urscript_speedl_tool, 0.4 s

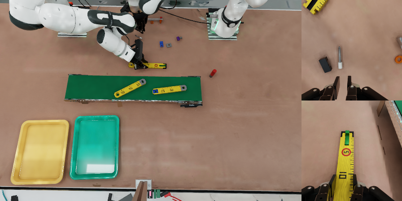R -20 1020 581, 64 77 -2, -2 0 -100, 34. L -42 964 797, 12 99 -5, 54 -2 84, 19. Camera 1036, 1 95 32, 100 -1 0

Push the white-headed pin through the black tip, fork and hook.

speedl(in_tool([0.000, 0.000, 0.000, 0.00, 0.00, 0.00]), a=5) # right
rq_move(255) # right
speedl(in_tool([0.001, 0.000, 0.024, 0.00, 0.00, 0.00]), a=5) # left
rq_move(200) # left
